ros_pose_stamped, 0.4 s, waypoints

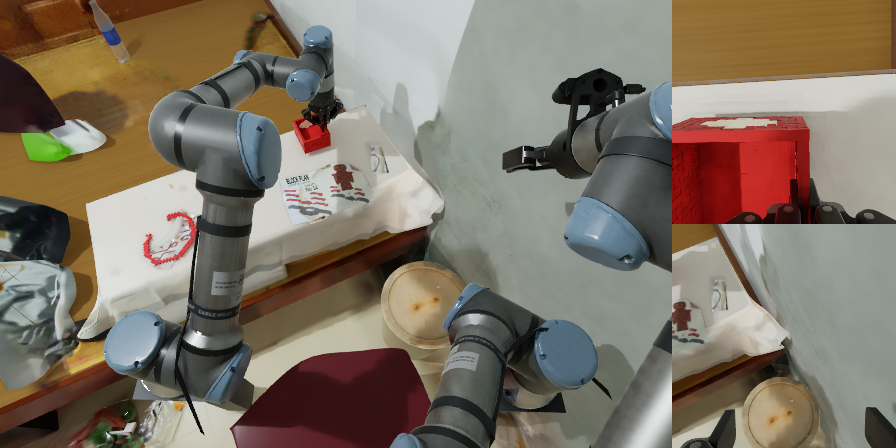R 265 -317 428, 48 3 -87, 1 -100 -3, 87. L 720 85 54, 0 0 -100, 41 -91 0, 7. Camera -169 0 963, 51 3 -86, 3 -100 -2
right_pose: {position: {x: 0.2645, y: -0.3174, z: 0.4280}, orientation: {x: -0.968, y: -0.001, z: -0.250, w: 0.014}}
right_gripper: {position: 0.0873}
left_pose: {position: {x: 0.7201, y: 0.0846, z: 0.0541}, orientation: {x: -0.978, y: -0.211, z: -0.001, w: 0.000}}
left_gripper: {position: 0.0069}

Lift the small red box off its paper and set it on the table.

left_pose: {position: {x: 0.7202, y: 0.0848, z: 0.0470}, orientation: {x: -0.978, y: -0.210, z: 0.000, w: 0.001}}
left_gripper: {position: 0.0003}
